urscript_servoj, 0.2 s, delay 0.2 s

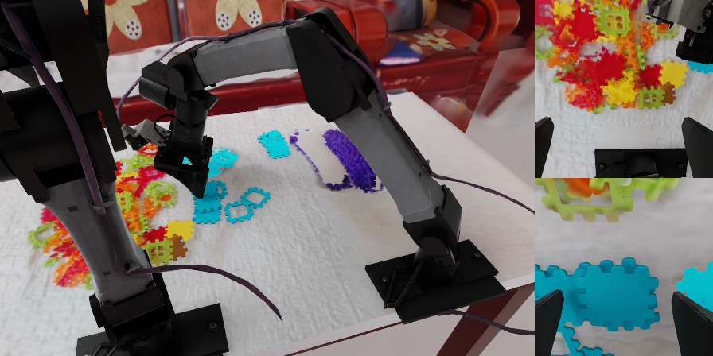R joints 46 133 113 -59 -11 -29, 311 119 31, -2 27 -96, 97 -23 -8, 75. L joints 12 85 110 -88 6 11, 270 274 302, 46 -1 -89, -1 -100 1, 87. Camera -278 136 529, 73 -21 -65, -27 -96 0
servoj([0.8078, 2.3277, 1.9736, -1.0263, -0.1999, -0.5026]) # right
rq_move(36) # right
servoj([0.2103, 1.4912, 1.9262, -1.5389, 0.1094, 0.1894]) # left
rq_move(0) # left

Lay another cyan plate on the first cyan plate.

servoj([0.8060, 2.3271, 1.9493, -1.0241, -0.2010, -0.4956]) # right
rq_move(35) # right
